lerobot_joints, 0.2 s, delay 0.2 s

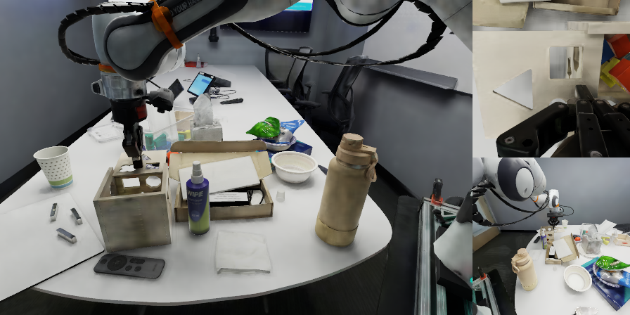R joints 6 50 18 -71 -14 119 -22, 709 243 147, -2 2 -100, -73 68 3, 0. Camera 189 562 449, 51 -74 -45, -82 -58 2
{"j1.pos": 6.5, "j2.pos": 49.9, "j3.pos": 17.8, "j4.pos": -71.0, "j5.pos": -14.2, "j6.pos": 118.7, "j7.pos": -22.4, "grip.pos": 1}

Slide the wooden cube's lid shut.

{"j1.pos": 6.7, "j2.pos": 50.2, "j3.pos": 17.1, "j4.pos": -72.5, "j5.pos": -15.4, "j6.pos": 121.3, "j7.pos": -22.3, "grip.pos": 0}
